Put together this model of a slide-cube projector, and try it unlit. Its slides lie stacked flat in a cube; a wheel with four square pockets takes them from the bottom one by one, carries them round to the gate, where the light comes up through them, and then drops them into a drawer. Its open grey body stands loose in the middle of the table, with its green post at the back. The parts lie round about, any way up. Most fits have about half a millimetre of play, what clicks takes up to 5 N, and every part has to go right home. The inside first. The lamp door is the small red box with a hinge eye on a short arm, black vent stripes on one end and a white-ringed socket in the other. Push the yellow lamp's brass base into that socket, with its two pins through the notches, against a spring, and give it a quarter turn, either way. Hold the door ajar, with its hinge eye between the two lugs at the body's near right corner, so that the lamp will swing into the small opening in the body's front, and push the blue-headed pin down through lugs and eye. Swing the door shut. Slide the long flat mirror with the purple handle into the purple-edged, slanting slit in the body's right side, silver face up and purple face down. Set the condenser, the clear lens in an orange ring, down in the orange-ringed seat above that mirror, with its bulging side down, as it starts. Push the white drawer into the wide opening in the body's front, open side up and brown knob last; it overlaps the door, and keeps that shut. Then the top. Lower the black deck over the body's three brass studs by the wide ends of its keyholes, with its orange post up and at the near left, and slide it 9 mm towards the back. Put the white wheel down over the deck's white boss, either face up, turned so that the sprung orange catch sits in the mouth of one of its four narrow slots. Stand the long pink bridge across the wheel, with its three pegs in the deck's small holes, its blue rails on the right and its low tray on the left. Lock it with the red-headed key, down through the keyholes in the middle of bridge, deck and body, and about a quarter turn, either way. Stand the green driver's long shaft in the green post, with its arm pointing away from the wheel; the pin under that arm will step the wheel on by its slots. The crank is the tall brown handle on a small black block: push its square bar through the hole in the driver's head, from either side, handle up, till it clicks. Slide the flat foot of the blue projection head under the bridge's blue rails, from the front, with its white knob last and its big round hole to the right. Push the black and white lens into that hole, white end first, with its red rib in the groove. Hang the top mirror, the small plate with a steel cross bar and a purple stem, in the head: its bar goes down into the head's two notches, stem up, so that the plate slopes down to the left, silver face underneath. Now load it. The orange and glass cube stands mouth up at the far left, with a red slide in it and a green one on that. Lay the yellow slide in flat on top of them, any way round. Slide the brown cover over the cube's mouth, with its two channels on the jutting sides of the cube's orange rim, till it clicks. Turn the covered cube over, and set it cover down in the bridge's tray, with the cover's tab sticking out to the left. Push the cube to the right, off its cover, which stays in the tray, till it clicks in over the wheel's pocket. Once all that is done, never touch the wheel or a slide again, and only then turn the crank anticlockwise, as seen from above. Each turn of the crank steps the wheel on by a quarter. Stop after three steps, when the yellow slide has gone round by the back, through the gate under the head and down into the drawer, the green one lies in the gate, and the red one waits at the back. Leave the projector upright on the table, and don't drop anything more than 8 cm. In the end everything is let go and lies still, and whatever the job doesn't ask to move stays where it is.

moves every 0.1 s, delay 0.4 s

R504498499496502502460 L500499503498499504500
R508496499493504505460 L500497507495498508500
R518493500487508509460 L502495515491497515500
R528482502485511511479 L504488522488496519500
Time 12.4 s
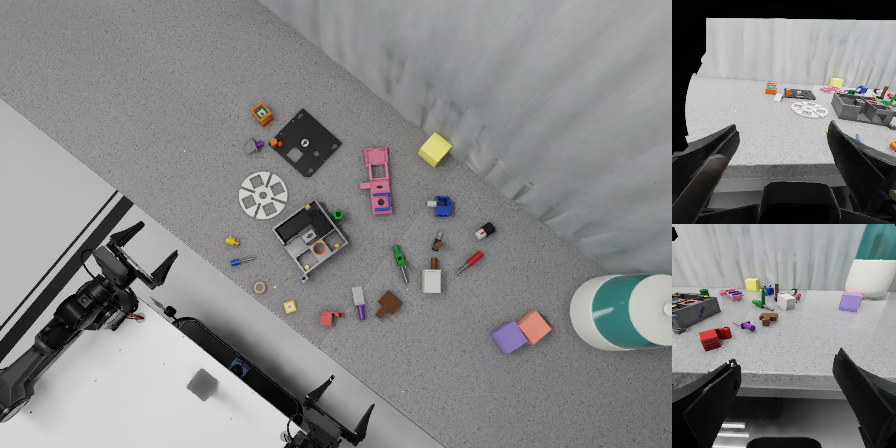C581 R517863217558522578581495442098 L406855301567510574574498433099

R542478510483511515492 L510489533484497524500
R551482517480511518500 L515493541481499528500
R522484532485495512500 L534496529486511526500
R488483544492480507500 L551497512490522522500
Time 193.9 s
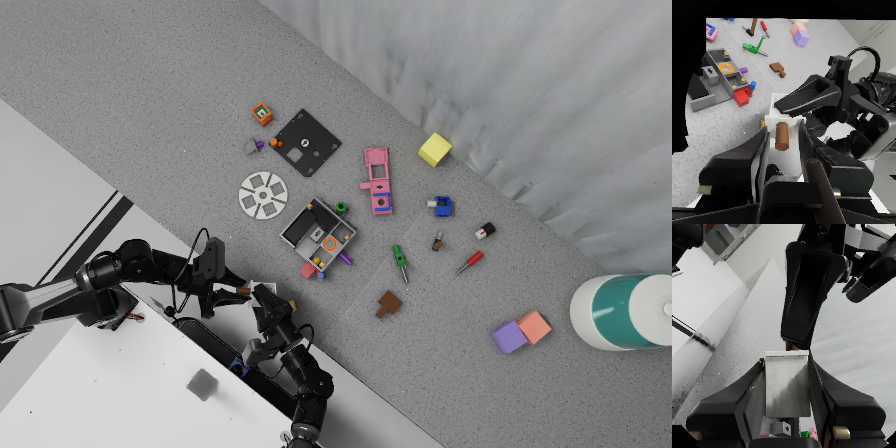C581 R462833271443520580531415543037 L461830269578560482511459410032

L499504499
L499504499
L499504499
L499503499
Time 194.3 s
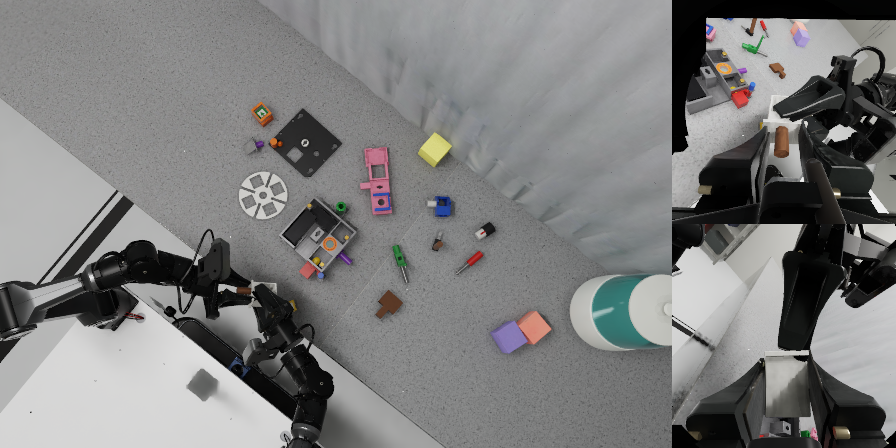C581 R462833271443520580531415543037 L462830269578560482511459410032

R498499499
R498499499
R498499499
hold
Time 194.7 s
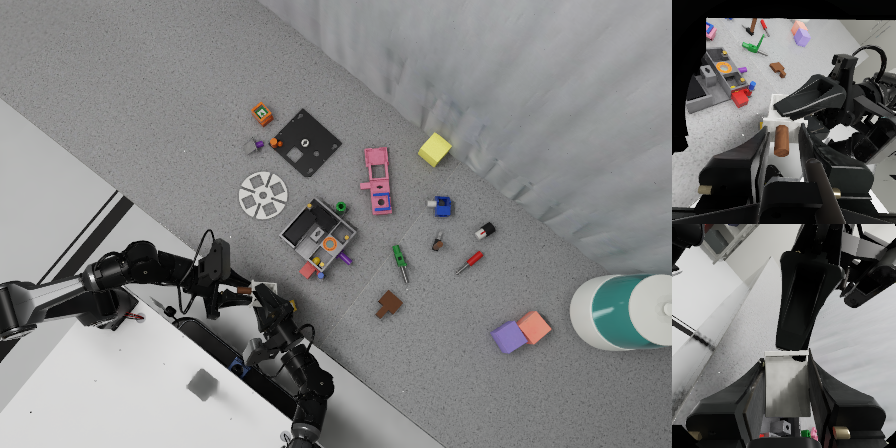C581 R462834271444520580531415543037 L462831268578560482511458410032

hold
L500499500501500499469
L500499500501500499469
L500498501500500499483
L499497499500501499488
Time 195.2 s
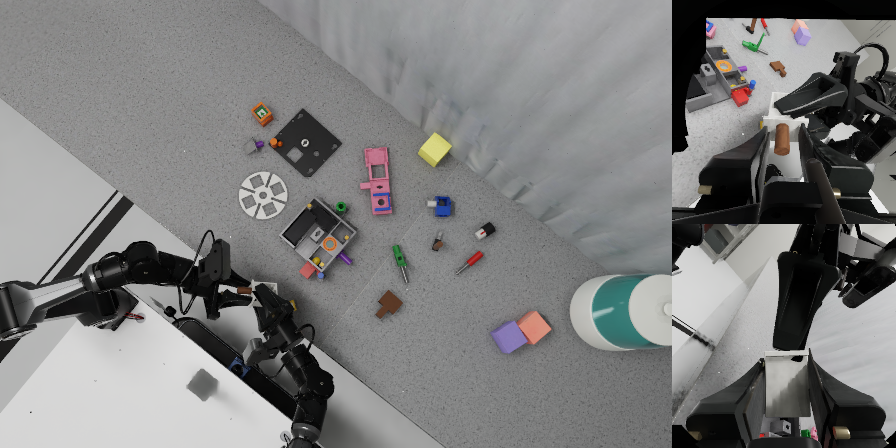C581 R462834271444520580531415543037 L462832268578560482511458410032

L499498499500500499488
L499498499500500499488
L500498499
L500498499
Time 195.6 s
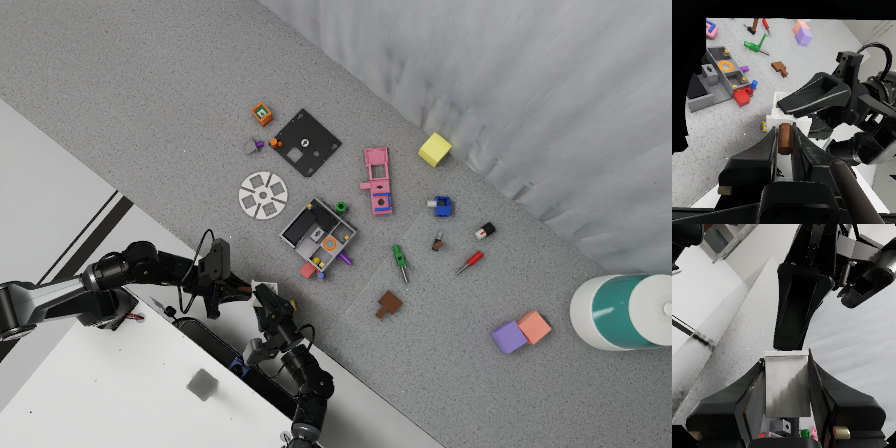C581 R462834271444520580531415543037 L462832269578560483512459410014

L501498499
L501498499
hold
hold
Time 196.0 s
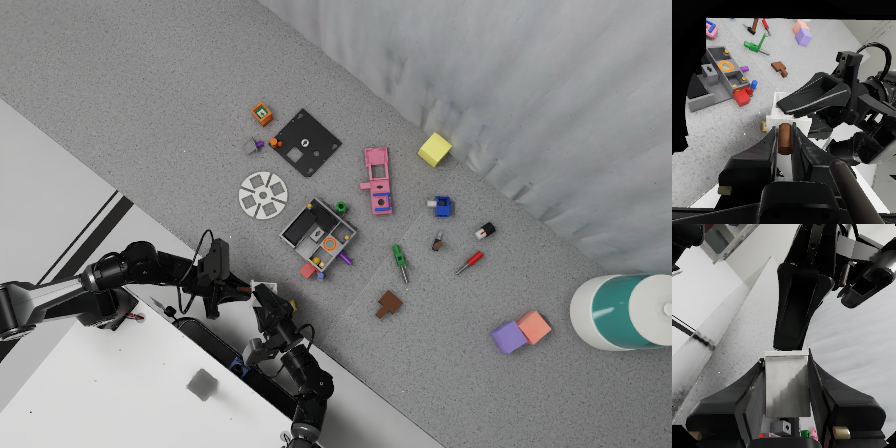C581 R462833271444520580531415543037 L462832269578560483512459410014

hold
R500500500500500500517
R500500500500500500517
R500500500500500500515
R502502501 L499500502
R503502501 L499500503
R503502501 L499500503
R503502501 L499500503
R508501494
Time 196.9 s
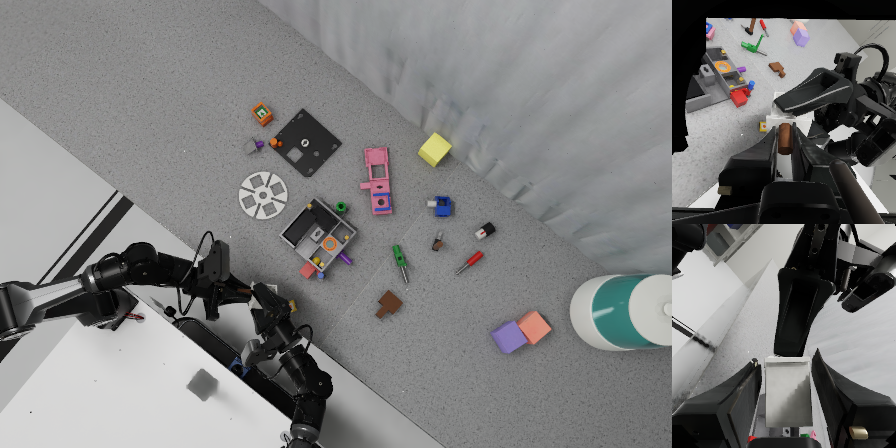C581 R461833270443519580531415543053 L462832268579559482511458410014

R513499486
R515498479
R513500476
R507503483
R502506490
R500507496
